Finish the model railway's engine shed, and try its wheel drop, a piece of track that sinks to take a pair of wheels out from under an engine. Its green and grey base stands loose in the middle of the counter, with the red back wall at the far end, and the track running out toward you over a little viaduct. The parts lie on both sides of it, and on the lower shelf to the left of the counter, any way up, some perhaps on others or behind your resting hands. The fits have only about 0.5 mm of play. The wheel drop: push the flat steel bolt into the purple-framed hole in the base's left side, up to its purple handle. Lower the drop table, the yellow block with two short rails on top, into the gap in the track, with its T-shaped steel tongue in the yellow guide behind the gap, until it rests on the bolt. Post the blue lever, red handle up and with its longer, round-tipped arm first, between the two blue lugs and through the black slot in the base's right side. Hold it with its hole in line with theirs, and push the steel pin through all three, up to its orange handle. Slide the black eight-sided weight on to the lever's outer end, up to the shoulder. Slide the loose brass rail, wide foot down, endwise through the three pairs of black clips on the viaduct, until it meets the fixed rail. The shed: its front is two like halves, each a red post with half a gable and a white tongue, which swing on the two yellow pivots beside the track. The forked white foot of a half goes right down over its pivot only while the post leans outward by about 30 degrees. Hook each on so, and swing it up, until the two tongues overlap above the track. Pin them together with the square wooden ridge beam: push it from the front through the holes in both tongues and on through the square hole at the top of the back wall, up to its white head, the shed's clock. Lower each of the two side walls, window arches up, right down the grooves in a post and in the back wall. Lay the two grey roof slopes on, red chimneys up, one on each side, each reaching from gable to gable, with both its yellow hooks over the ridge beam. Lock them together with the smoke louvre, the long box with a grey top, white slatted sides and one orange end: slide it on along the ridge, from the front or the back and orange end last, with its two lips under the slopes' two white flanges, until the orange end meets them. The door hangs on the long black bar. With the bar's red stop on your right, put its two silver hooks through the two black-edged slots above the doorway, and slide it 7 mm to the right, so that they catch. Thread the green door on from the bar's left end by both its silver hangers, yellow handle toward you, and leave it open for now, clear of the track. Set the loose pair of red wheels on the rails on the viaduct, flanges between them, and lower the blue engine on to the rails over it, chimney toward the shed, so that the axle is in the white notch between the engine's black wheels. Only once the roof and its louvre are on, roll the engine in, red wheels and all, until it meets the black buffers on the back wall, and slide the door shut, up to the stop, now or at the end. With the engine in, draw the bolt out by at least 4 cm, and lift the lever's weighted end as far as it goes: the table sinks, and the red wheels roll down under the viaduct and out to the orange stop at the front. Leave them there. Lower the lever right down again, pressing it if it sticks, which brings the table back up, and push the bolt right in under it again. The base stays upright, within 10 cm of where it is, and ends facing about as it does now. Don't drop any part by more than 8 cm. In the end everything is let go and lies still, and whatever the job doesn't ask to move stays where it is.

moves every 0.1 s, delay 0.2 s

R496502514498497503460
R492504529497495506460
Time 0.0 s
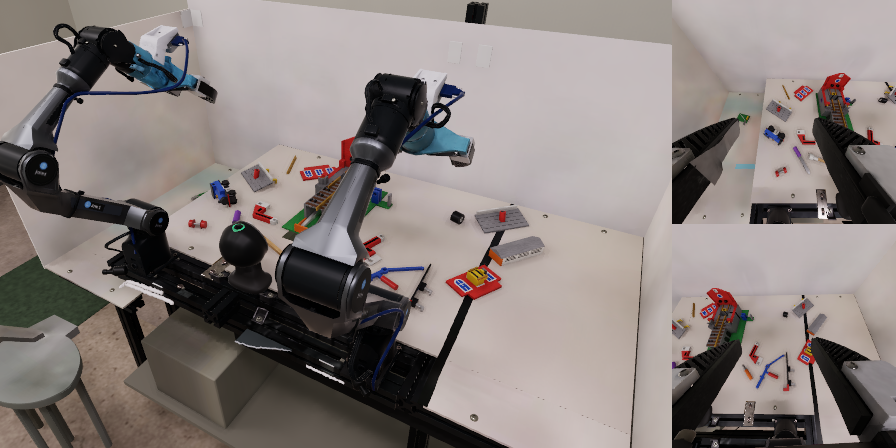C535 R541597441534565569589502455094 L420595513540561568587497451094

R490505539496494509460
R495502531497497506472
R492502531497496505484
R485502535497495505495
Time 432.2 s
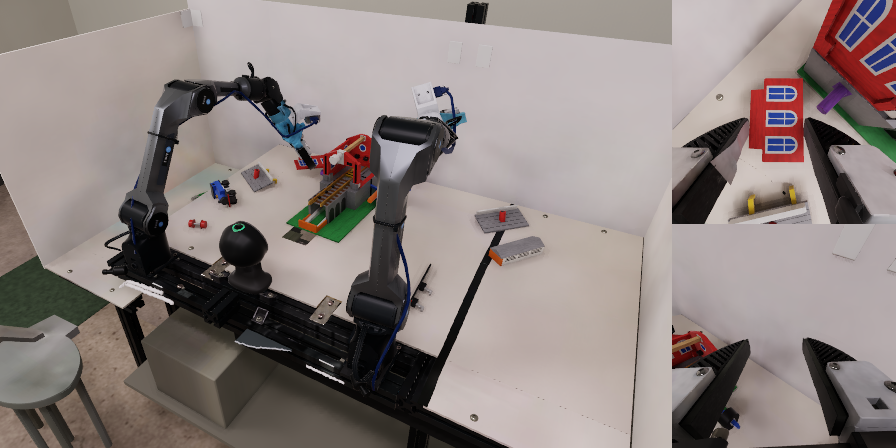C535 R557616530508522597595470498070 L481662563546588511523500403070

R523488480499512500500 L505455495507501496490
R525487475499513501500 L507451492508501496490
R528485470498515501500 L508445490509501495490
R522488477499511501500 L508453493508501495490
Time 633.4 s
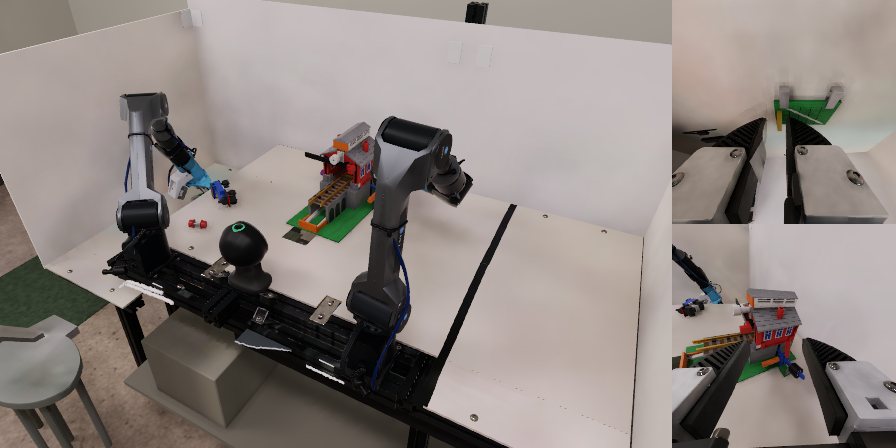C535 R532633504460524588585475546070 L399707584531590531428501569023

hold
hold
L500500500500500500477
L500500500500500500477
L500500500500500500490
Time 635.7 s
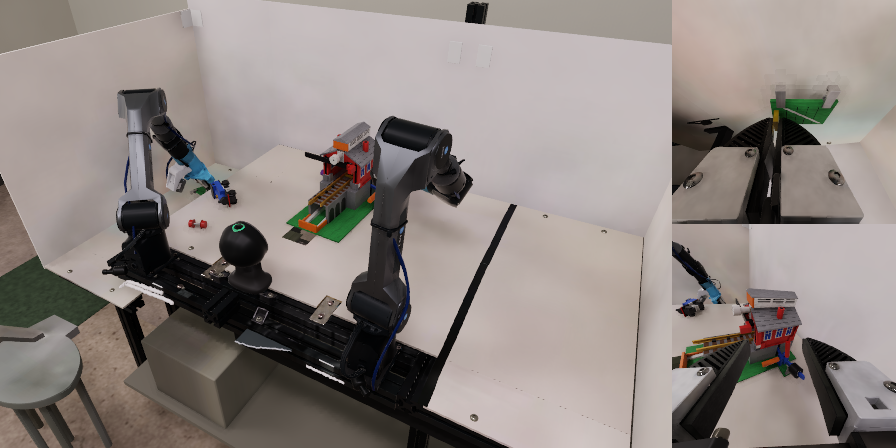C535 R532633504460524588585475546070 L399701585530590532428500569005

hold
hold
hold
hold
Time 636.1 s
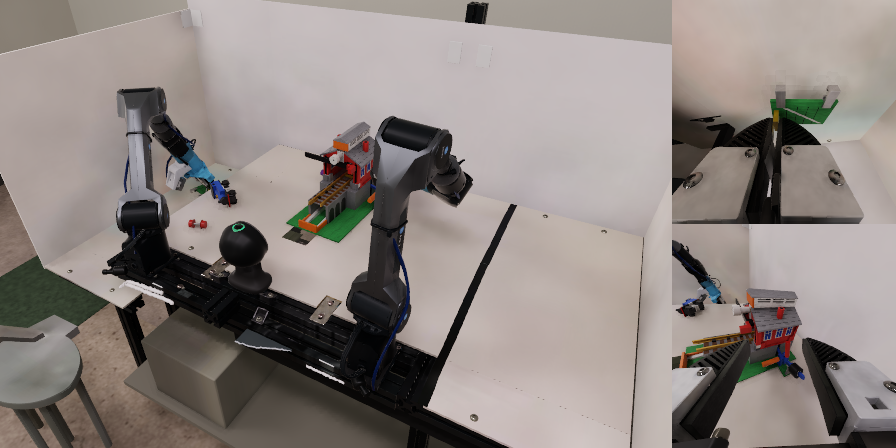C535 R532633504460524588585475546070 L399699585530590532428500569005

hold
R487504494498499503500 L501496500502504502496
R473507489497498506500 L502491501505507505496
R463509484497498508500 L502488501507510507496
R469507487497499507500 L501491501506509506496
R471507484497499507500 L500491502507509507496
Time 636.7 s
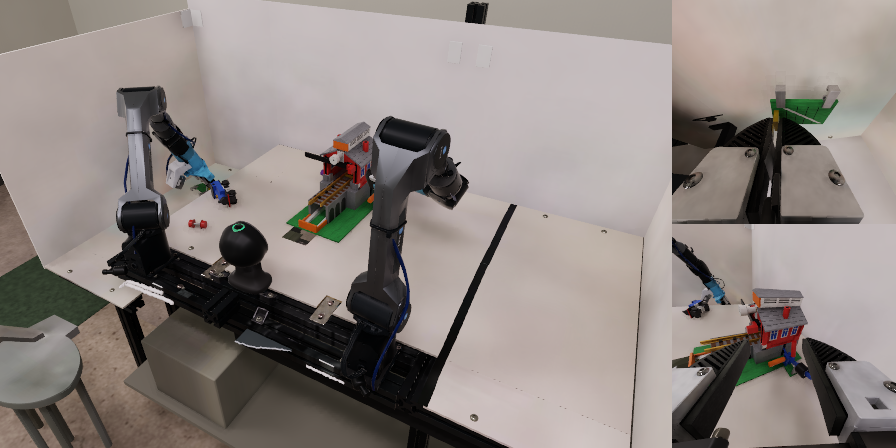C535 R529634503458525588585477547070 L400698585530590532430498571005

R470508481497499507500 L499490502508509508496
R466511478496499508500 L500488503509511509496
R474509483497500505500 L499490503507508507496
R475509481497500505500 L500490503507509507496
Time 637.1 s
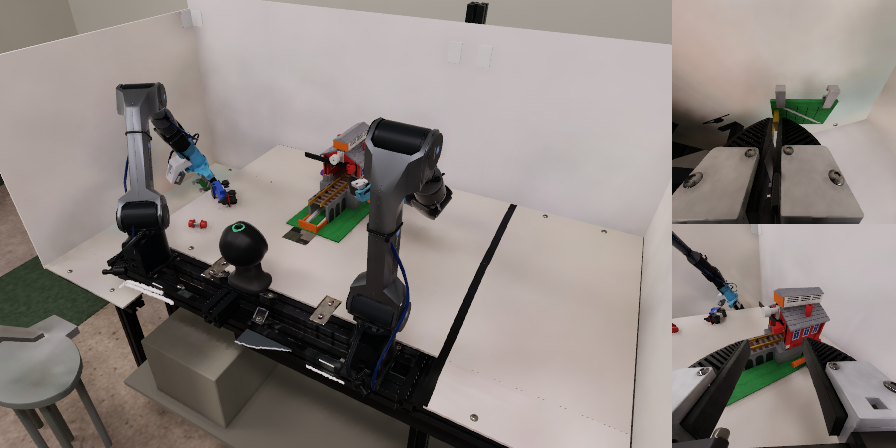C535 R518637497455524586586487549070 L401694585529589534439490578005

R474511478496500505500 L500489502508510508496
R470514474494499506500 L501488502509511510496
R480510481496500504500 L503485503511514512496
R491505490 L504482503513515513496
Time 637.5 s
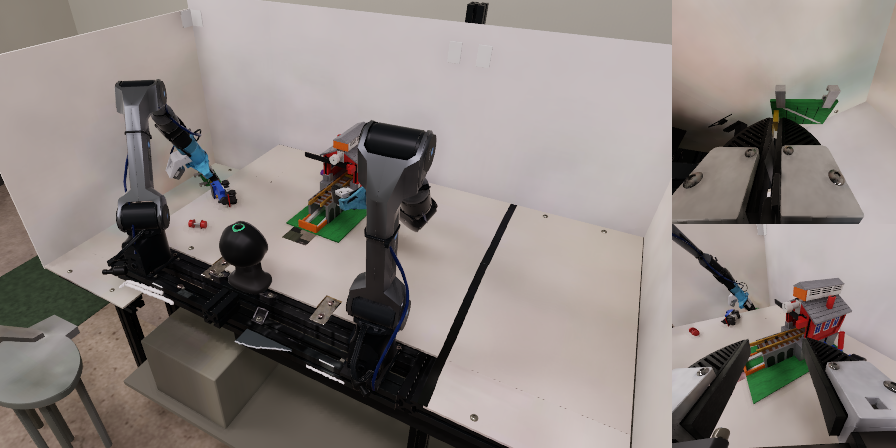C535 R507640490452524584586497551070 L403690585527588538450479584005

R498502497 L506480502514517514496
L506480502514517515496
R499502498 L508480502513517515496
R500502498 L508480501513517515496
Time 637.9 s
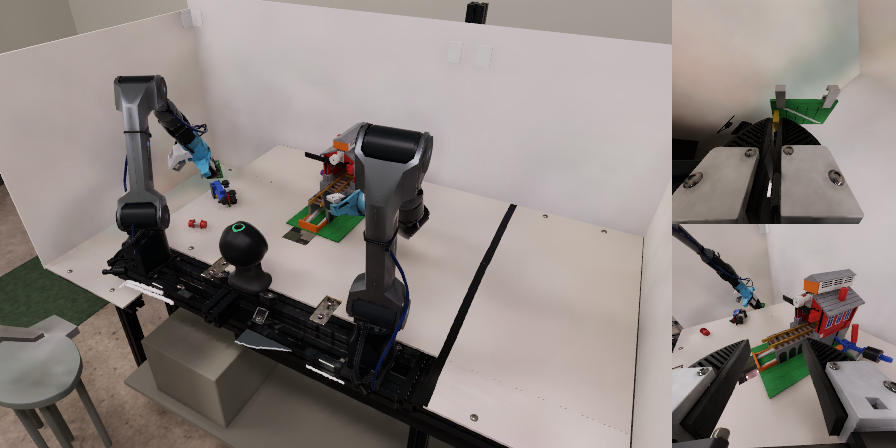C535 R503642487451525584586501550070 L405684584523586545470463588005

L509481500513517515496
L509481500514518516496
L510481499514517515496
L510481499513517515496
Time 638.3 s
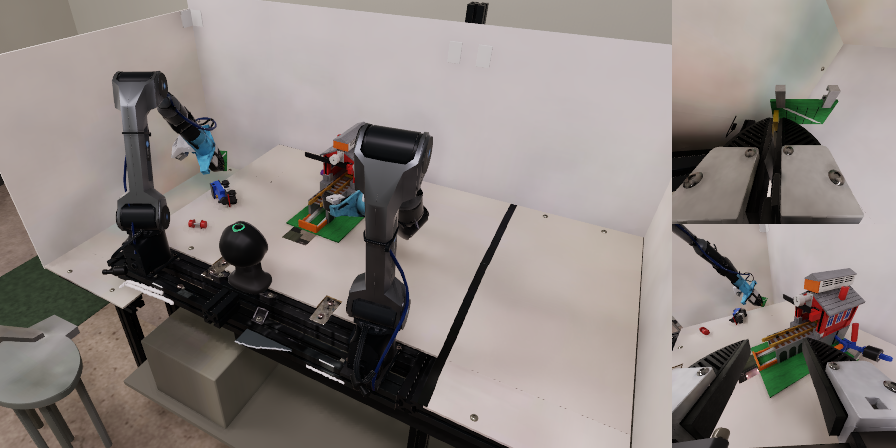C535 R503642486451525584586500550070 L410677583521583551495449586005

L511482498513516515496
L512482498513516515496
L513482497513516516496
L513482496513516516496
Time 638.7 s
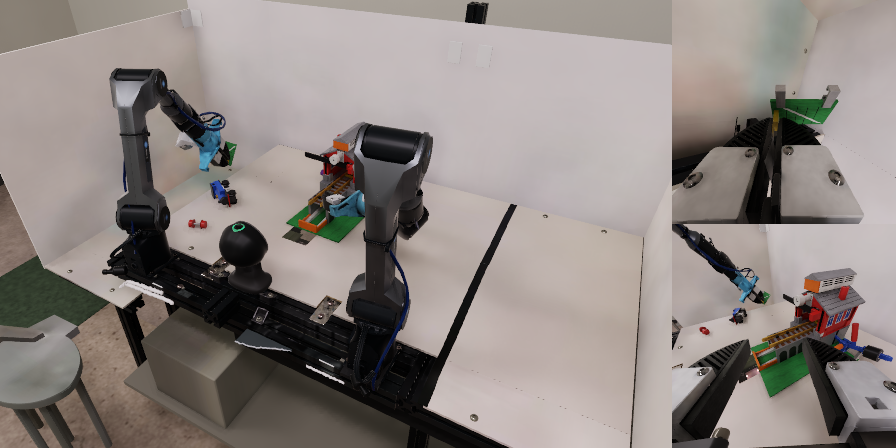C535 R503642486451525584586500550070 L415671581520579557521439577005

L513483495514516516496
L513484494514517516496
L514484493514516516496
L514484493513516515496
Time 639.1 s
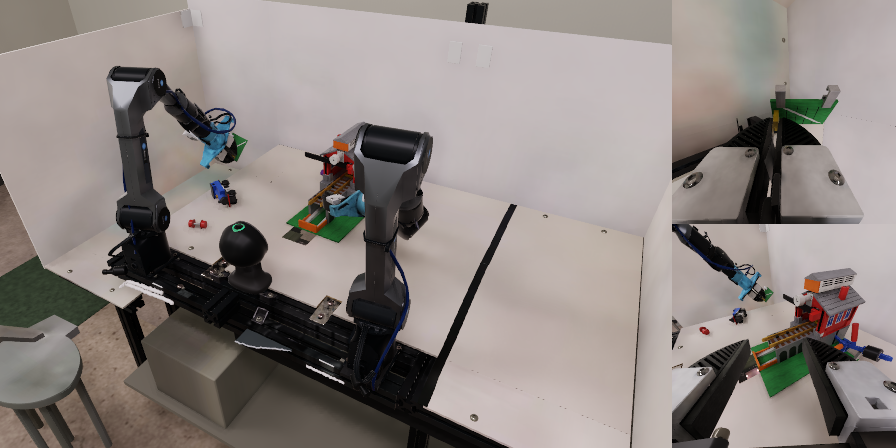C535 R503642486451525584586500550070 L420666579521575562542436564005

L514484492514516515496
L514485491514516515496
L514486490514516515496
L515487489515516515496
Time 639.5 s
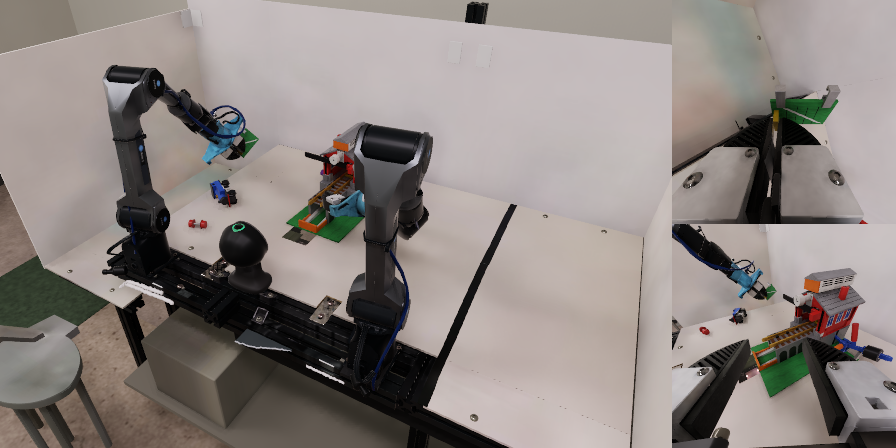C535 R503642486451525584586500550070 L428661575523570568566438542005

L516487488515517515496
L517486488515517514496
L519484487515517514496
L520483487515516514496
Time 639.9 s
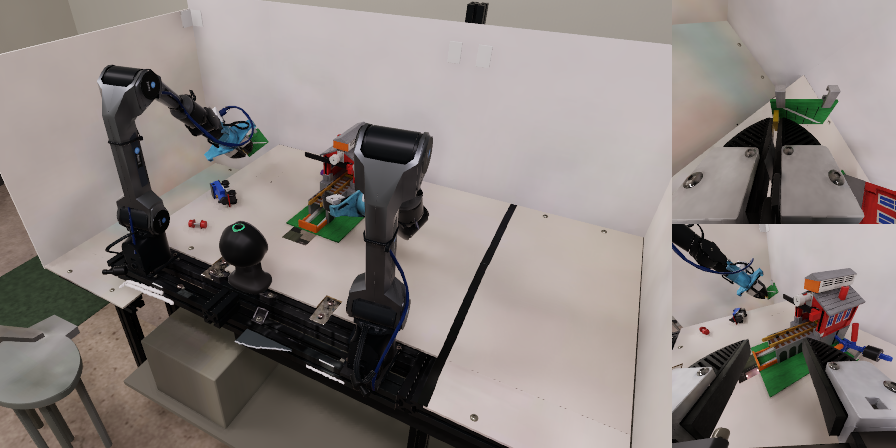C535 R503642486451525584586500550070 L433658570525566571580445523005

L519484486515516514496
L518485485515515514496
L518486484515515514496
L518486483515516514496
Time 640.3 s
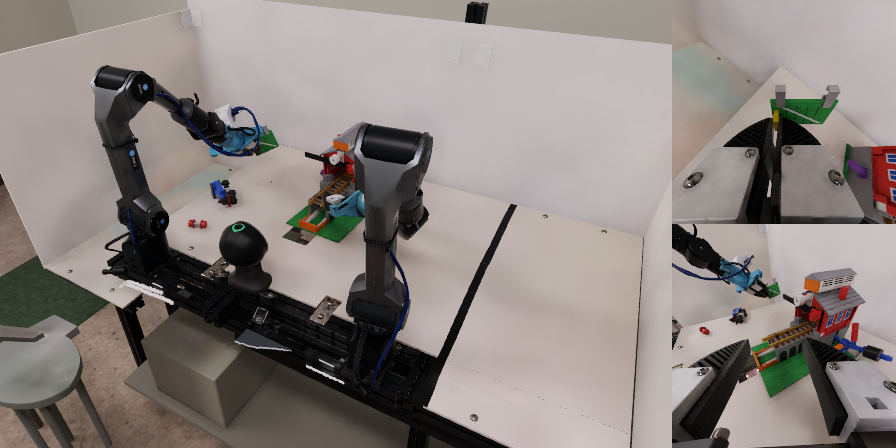C535 R503642486451525584586500550070 L441654563531560573591459495005

L518486482515516514496
L518486481515515514496
L518486479515516514496
L517487479515515513496
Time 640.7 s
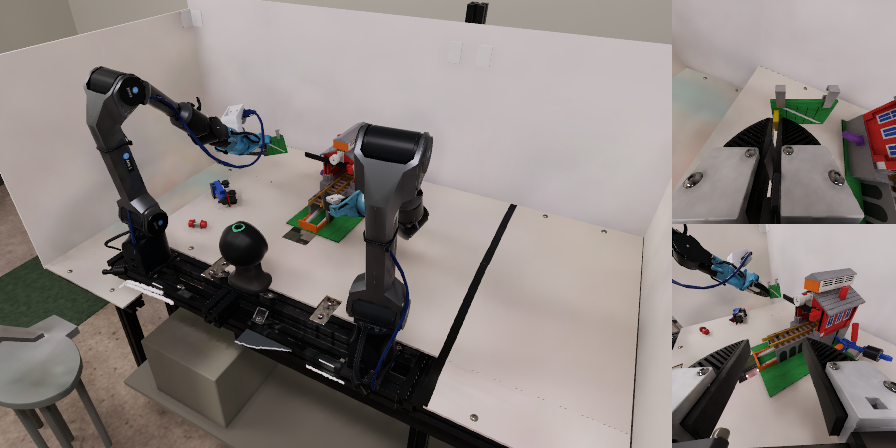C535 R503642486451525584586500550070 L447651556537556574593473474005

L516494481513512510496
L515499484511509508496
L513501488509506506496
L507500495507503504496
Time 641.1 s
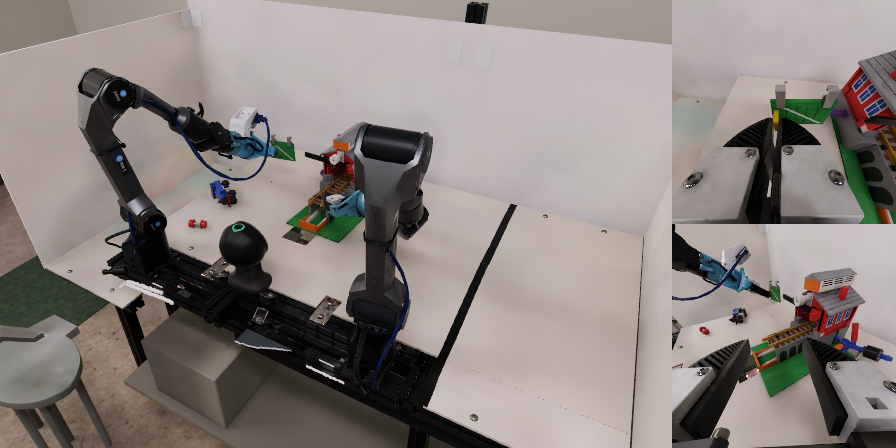C535 R503642486451525584586500550070 L455648547545552573588491453005

L504503499505500502496
L503506501503499501496
L503509501
L503510501
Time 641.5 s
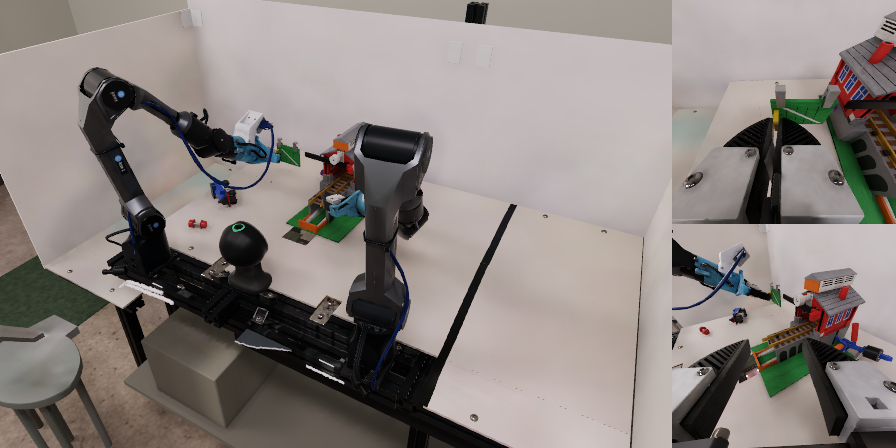C535 R503642486451525584586500550070 L459648543548549573584499446005

L503509502
L502508502
L502508502501497499496
L501507502501497499496
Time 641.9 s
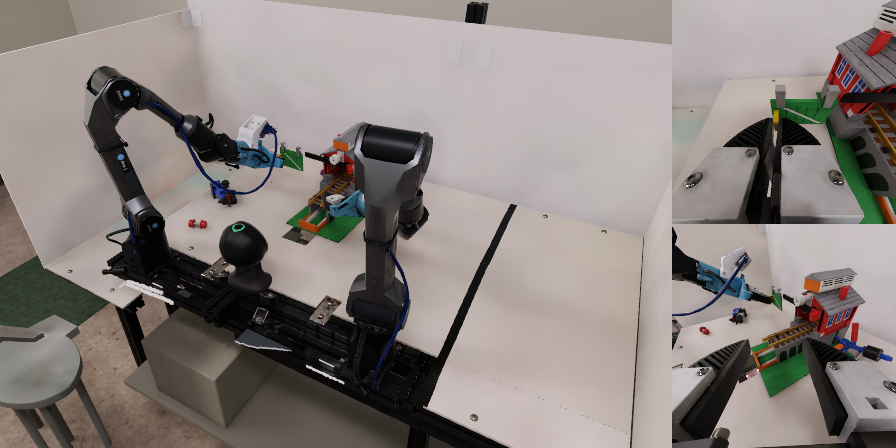C535 R503642486451525584586500550070 L461651542548549573583500445005

L499505503
L498503504
L497502505
L497502505
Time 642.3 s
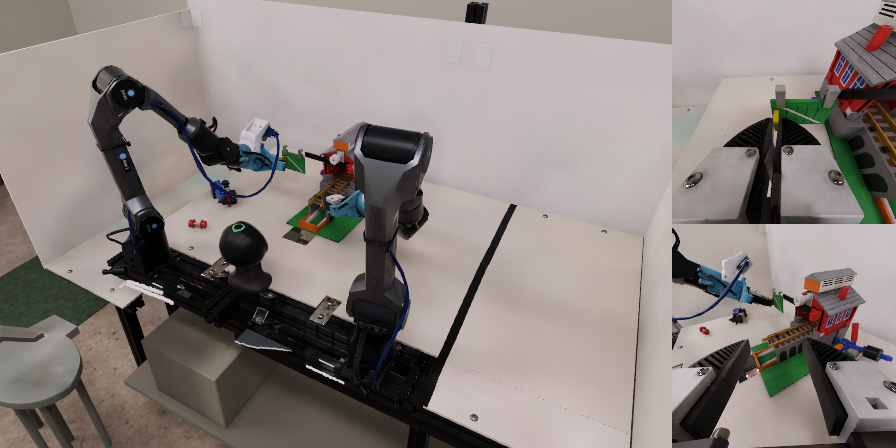C535 R503642486451525584586500550070 L462653541548549573584499445005

L497502505
L497502504
L498501502
hold
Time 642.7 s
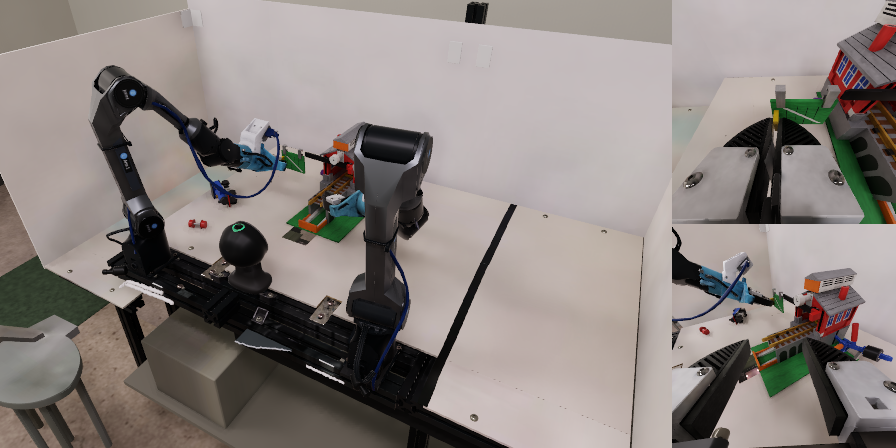C535 R503642486451525584586500550070 L462653541547548574584499446005

hold
hold
hold
hold
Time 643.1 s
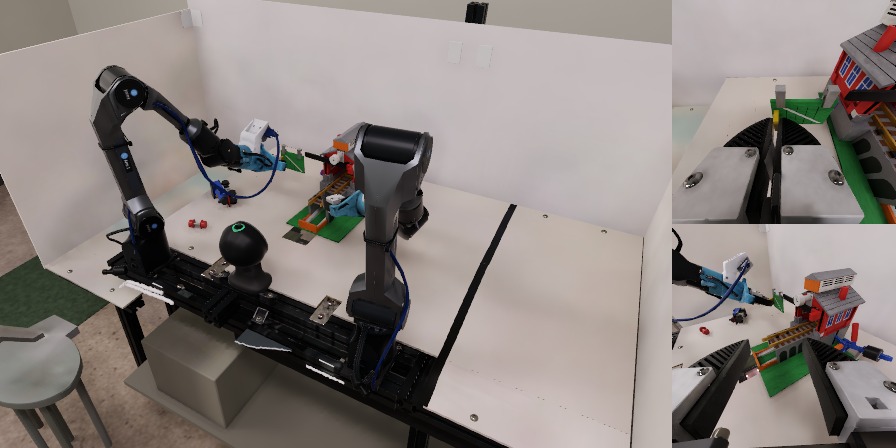C535 R503642486451525584586500550070 L461653542546548574585499447005

L504499498
L507499497501501500496
L507498498
L507497499
L507496498
L507496498
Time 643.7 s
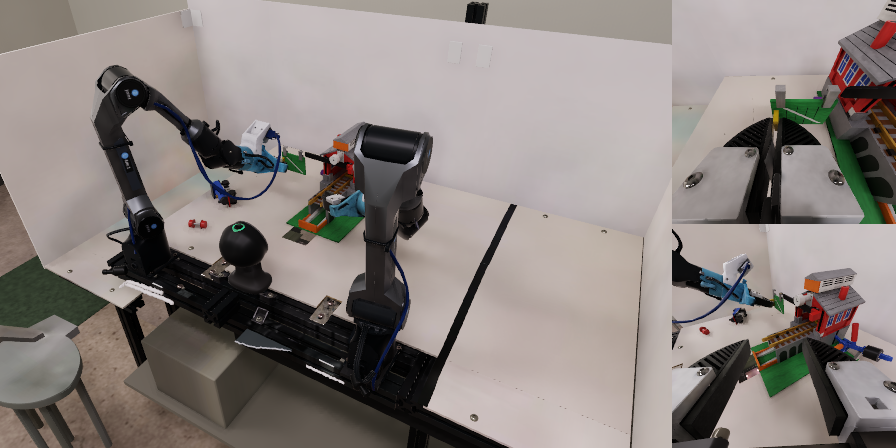C535 R503642486451525584586500550070 L463654541547548574585499447005

L507496499
L507495500
L508494500
L508494500
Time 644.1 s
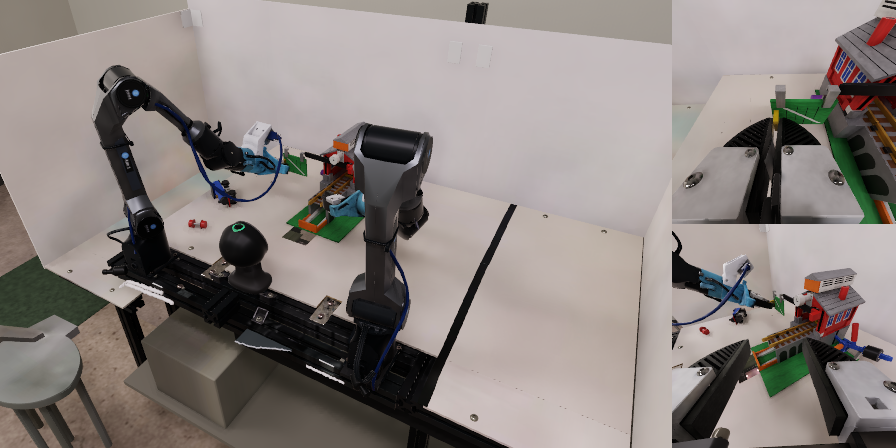C535 R503642486451525584586500550070 L463654540546549574585500447005

L509494499
L508495500
L507495500
L507494500
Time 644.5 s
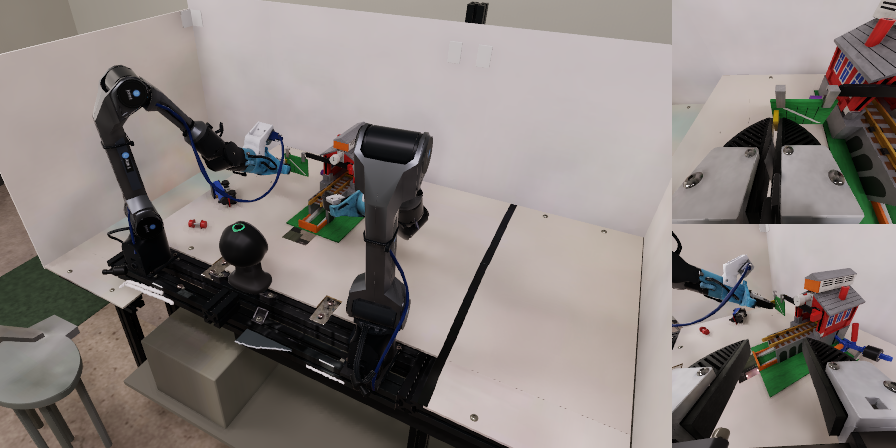C535 R503642486451525584586500550070 L464654539546548575585499448005

L506494500
L506494500
L507494500
L506495500
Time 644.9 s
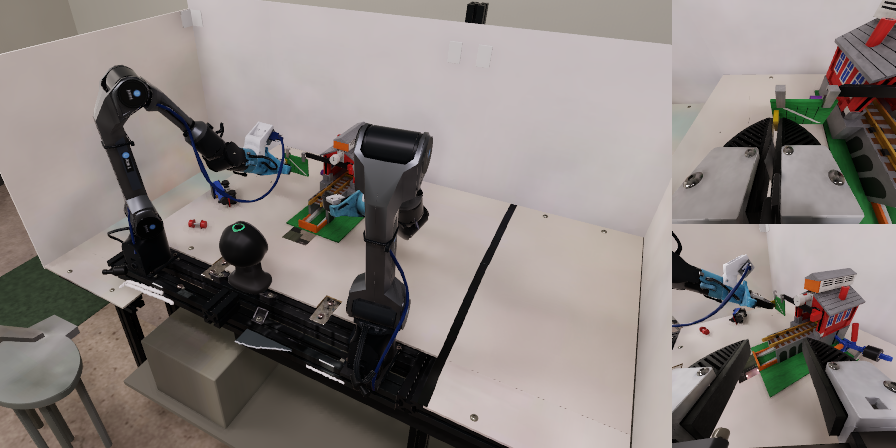C535 R503642486451525584586500550070 L464654539545548575586499448005

L505497499
L504498499
L503498499
L503499499
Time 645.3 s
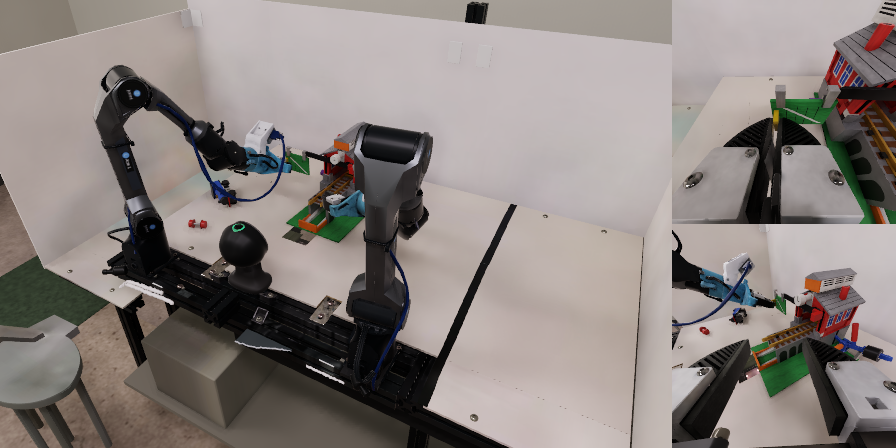C535 R503642486451525584586500550070 L465653540546548575586499448005

L503499499
L503499499
L502499499
L502499499
L502500499
L502500499
L502500499
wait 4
L507500495
L512500492
L512499492
L515499490
L518499489500504501496
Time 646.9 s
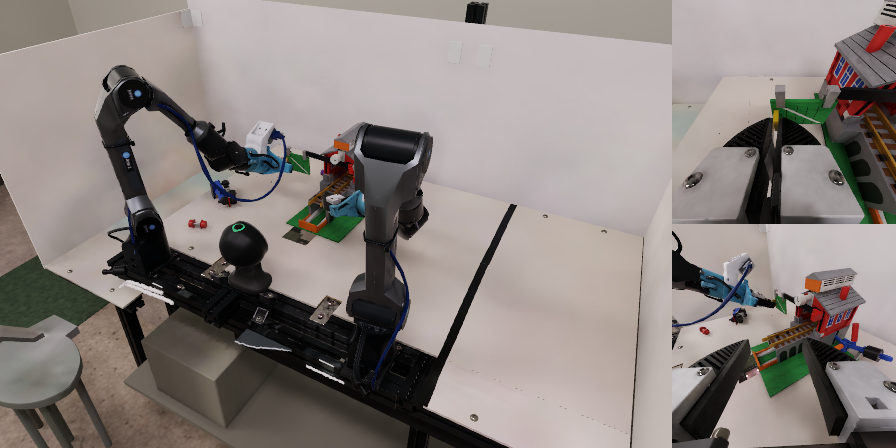C535 R503642486451525584586500550070 L465653540544548576587498450005

L519499488500505501496
L517499488501505502496
L517498487501506502496
L518499487501506502496
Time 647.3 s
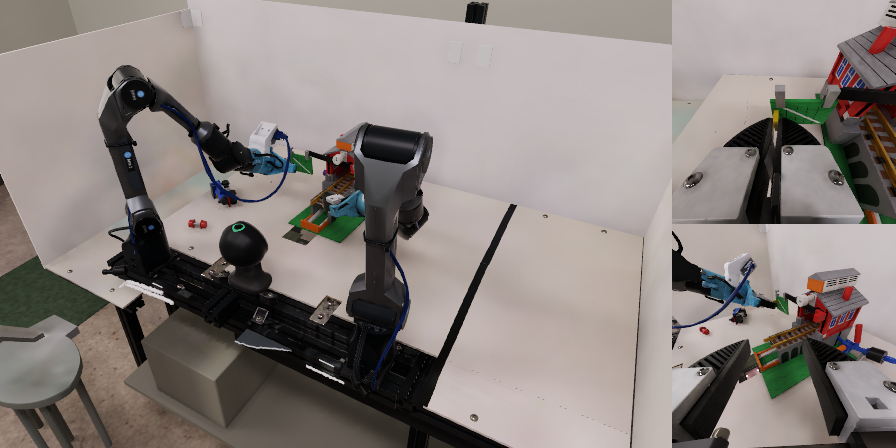C535 R503642486451525584586500550070 L467654539543548577588497452005

L519499486501506502496
L520499486501506502496
L519499486501506502496
L516499487501506502496
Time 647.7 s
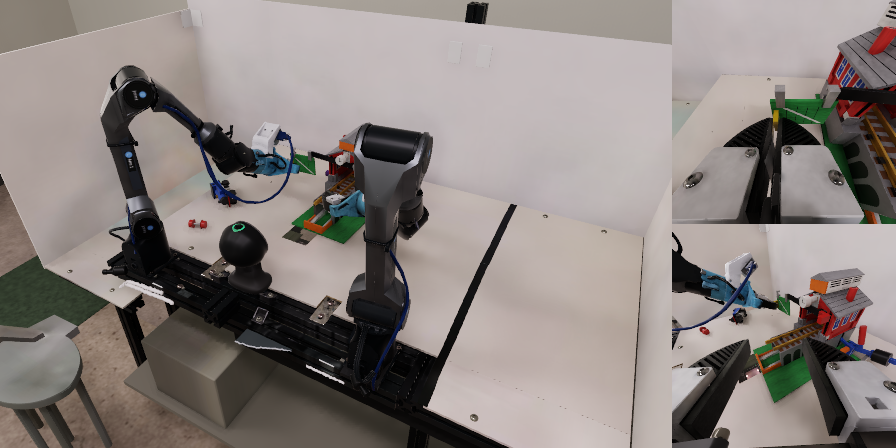C535 R503642486451525584586500550070 L469653538543547577588497453005

L514499488500506502496
L512499489500506502496
L512499490500506502496
L512499490500506502496
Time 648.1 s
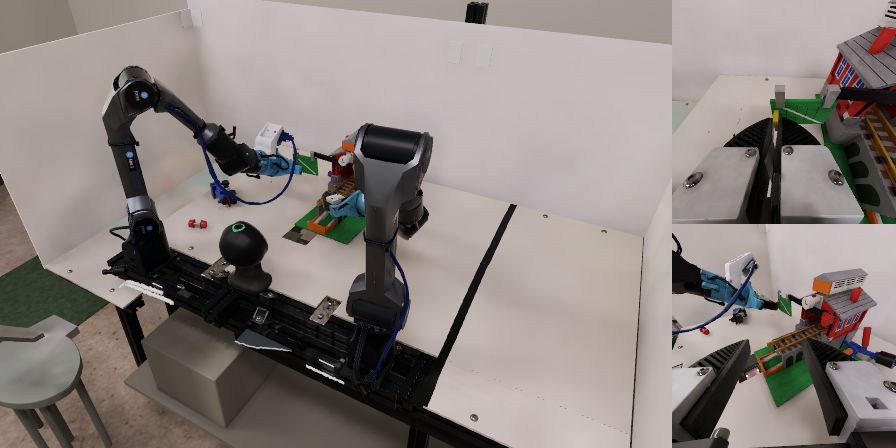C535 R503642486451525584586500550070 L470653537542547577588498453005

L512499490500506502496
L512499490500506502496
L512500490500506501496
L512500490500506501496
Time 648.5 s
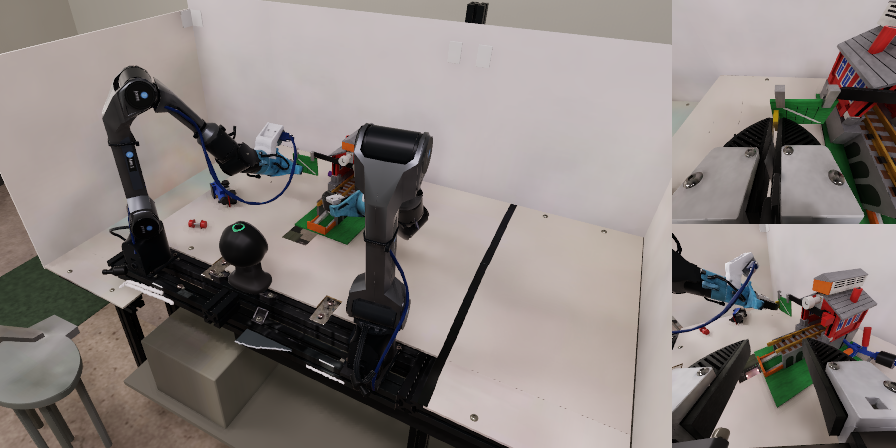C535 R503642486451525584586500550070 L470653537542547577588498453005

L512500490500506501496
L512500490500506501496
L511500490500506501496
L511499490500506501496
L511499490500506501496
L511500490500506501496
L512499489500506502496
L514499489500506502496
L515499488500507502496
L515499488500507502496
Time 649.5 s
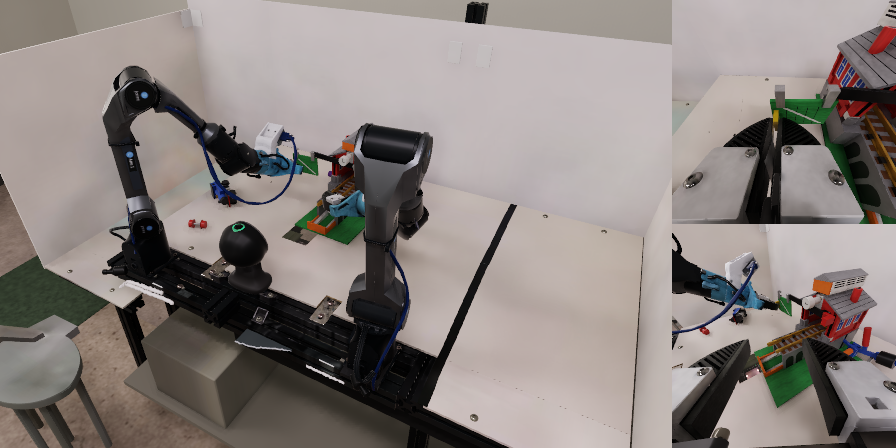C535 R503642486451525584586500550070 L471653537542547577588498453005

L516498488501507502496
L517498488501507502496
L517498488500507502496
L517498488500507502496
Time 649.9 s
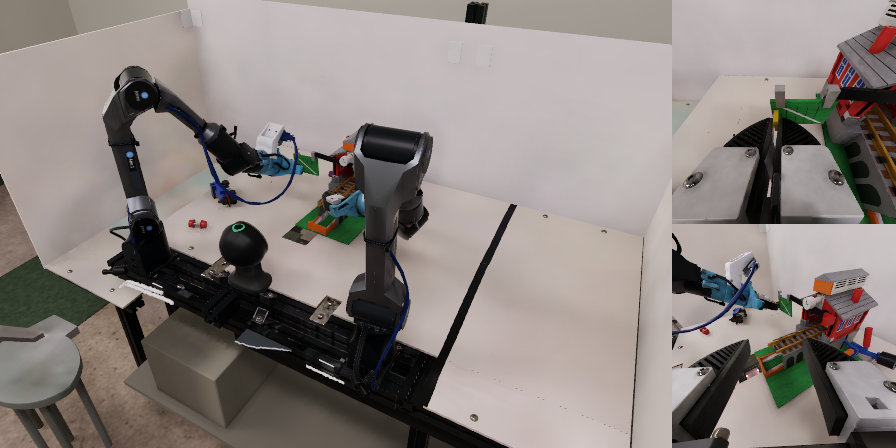C535 R503642486451525584586500550070 L471653537542548577588499453005

L517498487500507501496
L517498487500507501496
L517498487500507501496
L517498487500507501496
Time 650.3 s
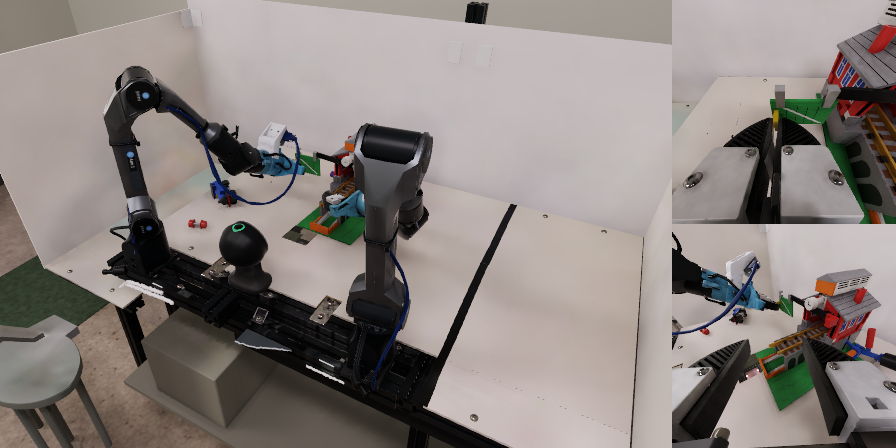C535 R503642486451525584586500550070 L472653537542548577588500452005

L517497488500506501496
L517497488500506502496
L517497488500506502496
L517497488501507501496
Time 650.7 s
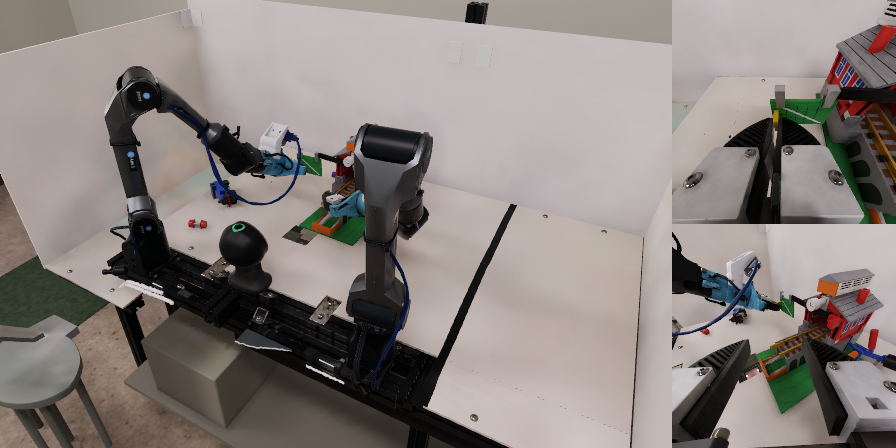C535 R503642486451525584586500550070 L473653536542548577588500452005

L517497488501507501496
L517497488500506501496
L517497487500507501496
L518497487500507501496
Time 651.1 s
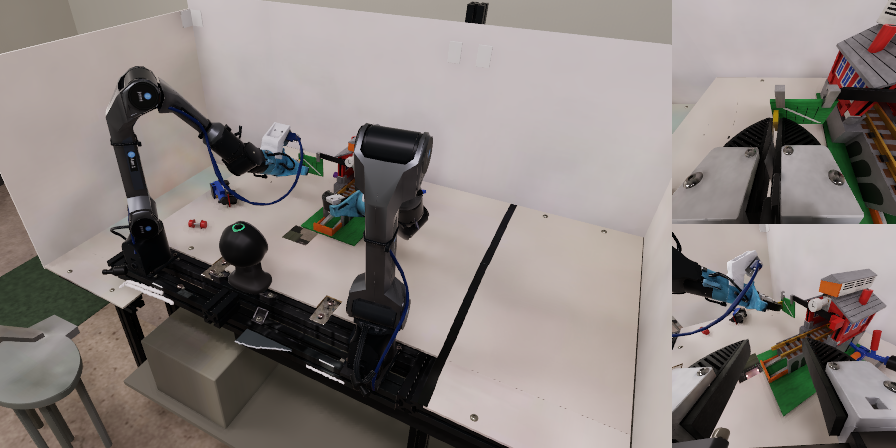C535 R503642486451525584586500550070 L474653536542548577588501452005

L517497487500507501496
L517497487500507501496
L517497487500506501496
L518497487500506501496
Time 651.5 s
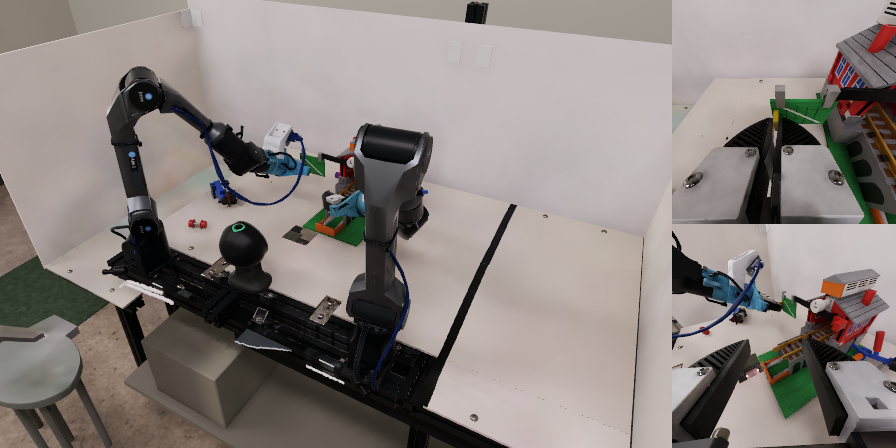C535 R503642486451525584586500550070 L475653536542548577587501452005

L518497487500507501496
L518497487500507501496
L517497487500506500496
L517497486500506500496
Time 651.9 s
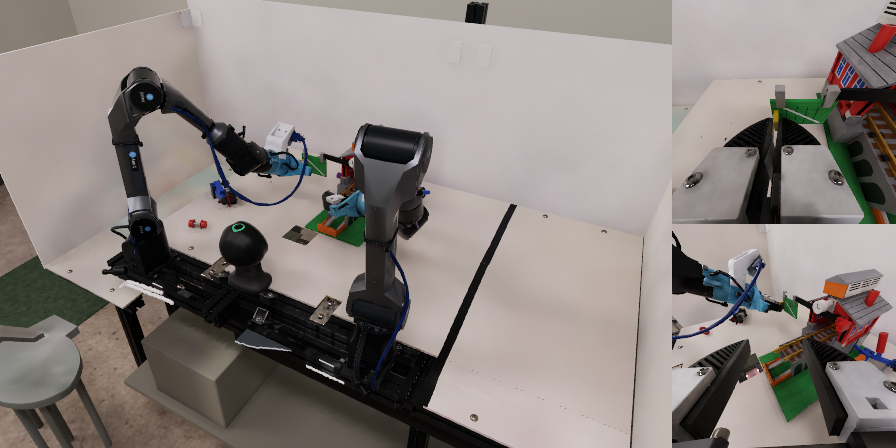C535 R503642486451525584586500550070 L477652535542548577587502451005

L517498485499506500496
L518498485499506500496
L518498485500507500496
L518499485500507500496
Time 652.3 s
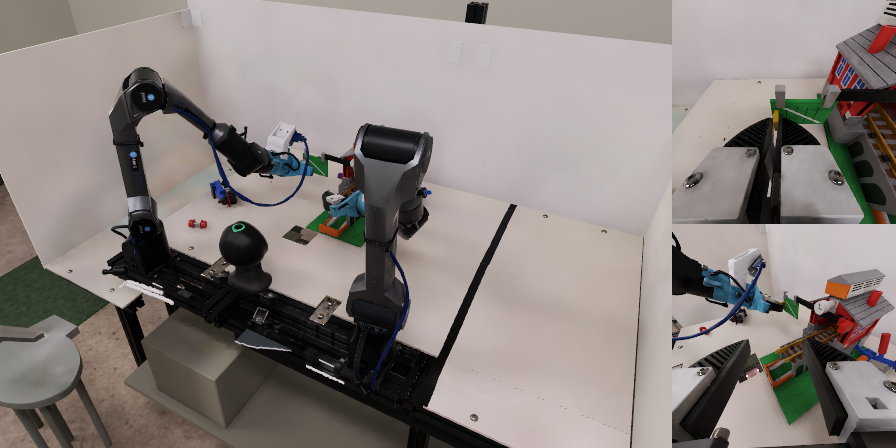C535 R503642486451525584586500550070 L477652535541548578588503452005

L517499485499507500496
L516499486499507500496
L516499486499507500496
L515499486499507500496
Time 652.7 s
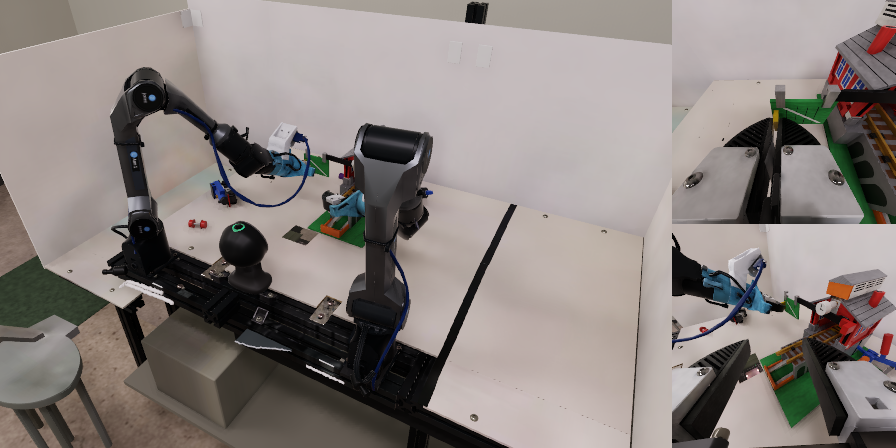C535 R503642486451525584586500550070 L478652534541547578588503452005

L515499486499507500496
L515499486499507500496
L515499486499507500496
L515499486499507500496
L515499486499507500496
L515499487499507500496
L515499486499507500496
L515499487499507500496
L515499487499507500496
L517500486498507500496
L519501485498507500496
L521501484497507500496
L522501484497506500496
L522502483496506500496
L522503483496507500496
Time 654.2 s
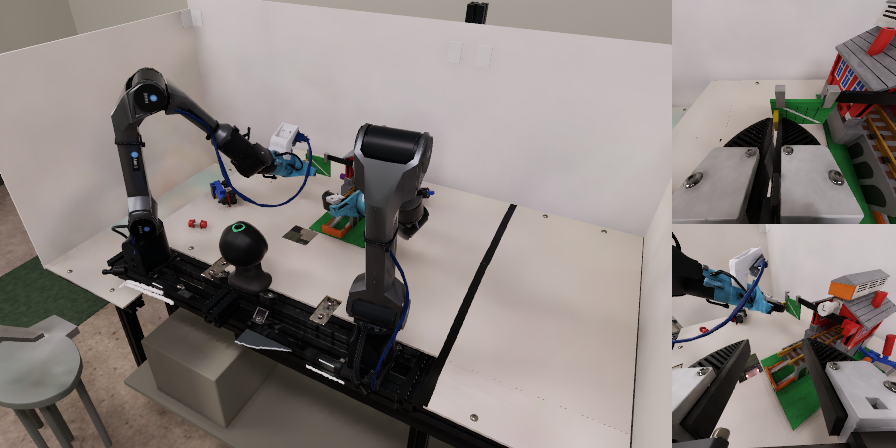C535 R503642486451525584586500550070 L479652534541547578588502452005

L519503484497507500496
L510504489497505501496
L493509501498498502496
L490512501497497502496
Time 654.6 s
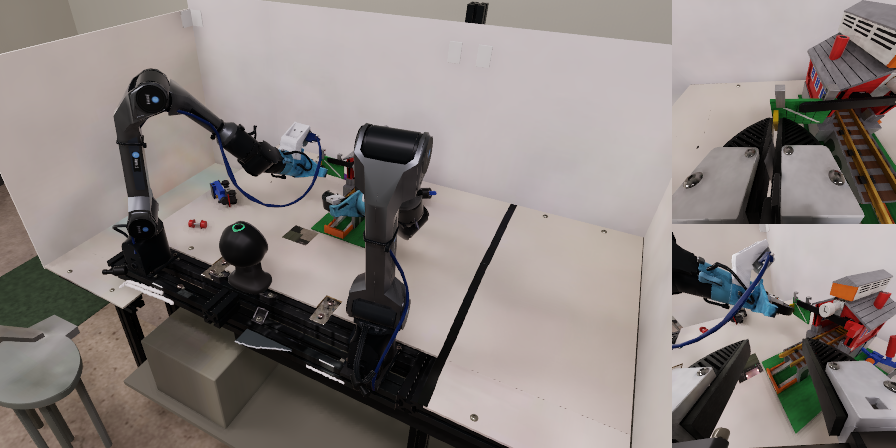C535 R503642486451525584586500550070 L488650529549548573583500445005

L489512501496497502496
L489512502496497501496
L490511501497497501496
L490510502497497501496
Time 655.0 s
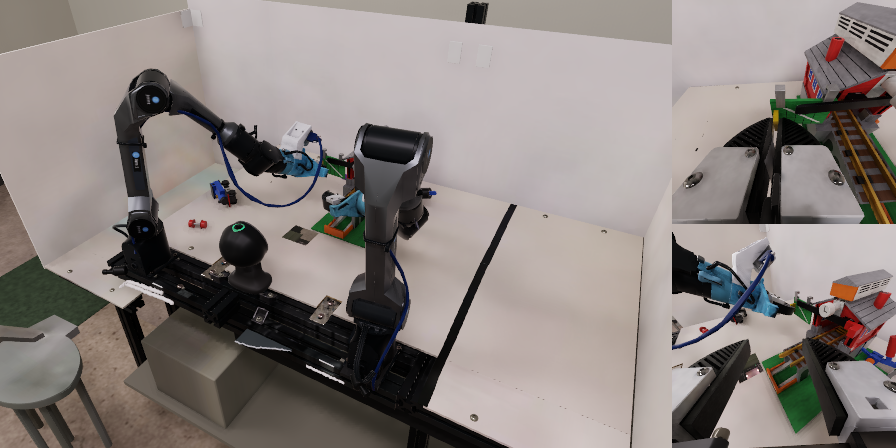C535 R503642486451525584586500550070 L489650529549547573583501444005

L491509502498498502496
L493507501
L496504500
L499502500
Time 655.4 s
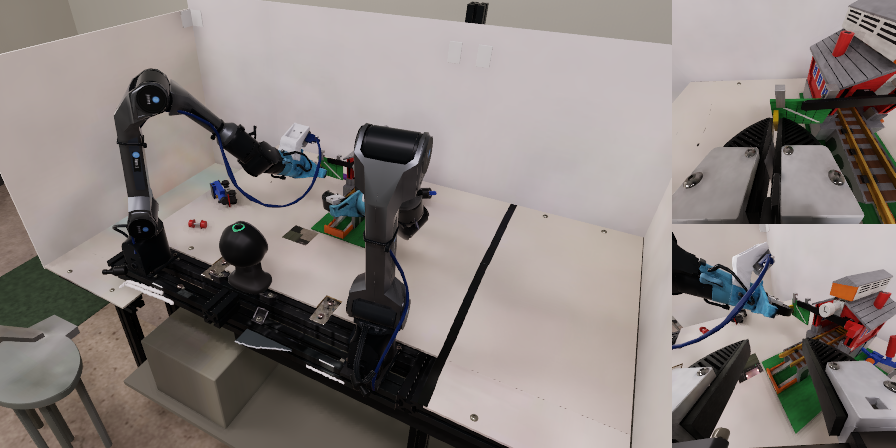C535 R503642486451525584586500550070 L488651529548549573584500445005

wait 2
L501501499
L502501499
L503501499501500500496
L504501498
L505501498
L506499498
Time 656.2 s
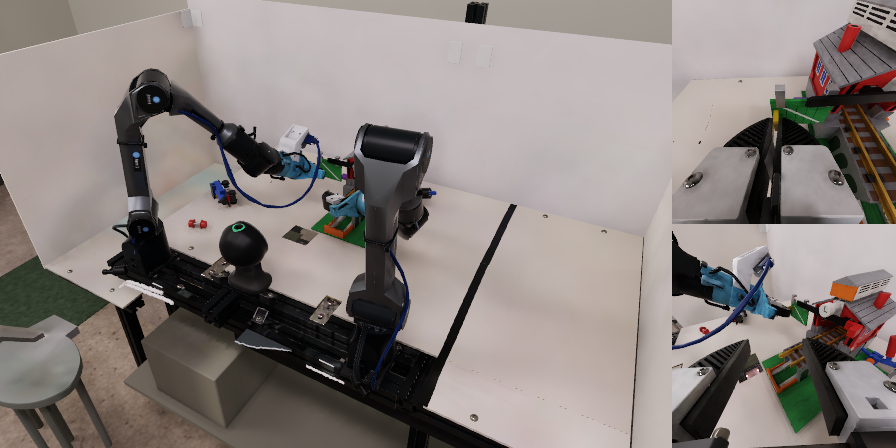C535 R503642486451525584586500550070 L487653529547550573584500446005

L507498497
L508497497501500497496
L509497497501500497496
L509496497501500497496
